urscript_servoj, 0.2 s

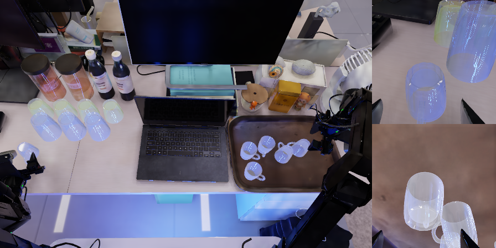R joints -31 123 112 -80 -10 82, 376 -482 97, 5 15 -99, -93 37 1, 65. L joints 43 99 19 62 27 8, 327 500 59, 92 24 -31, 26 -96 2, 67. Camera -4 -29 847, 51 -3 -86, -1 -100 2
servoj([-0.5415, 2.1415, 1.9615, -1.3890, -0.1818, 1.4244]) # right
rq_move(67) # right
servoj([0.7572, 1.7302, 0.3319, 1.0874, 0.4747, 0.1326]) # left
rq_move(58) # left

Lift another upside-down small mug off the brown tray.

servoj([-0.5450, 2.1420, 1.9577, -1.3934, -0.1849, 1.4173]) # right
rq_move(65) # right
servoj([0.7603, 1.7222, 0.3307, 1.0675, 0.4817, 0.1465]) # left
rq_move(59) # left
